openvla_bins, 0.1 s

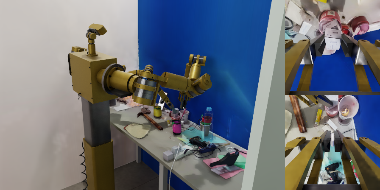R 293 85 1860, -6 85 52, 96 -9 25, 8. L 247 121 2003, 57 71 42, -24 -34 91, 33. Camera 890, 0 -94 -34

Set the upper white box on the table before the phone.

128 128 128 128 128 128 0 128 122 126 128 128 128 0
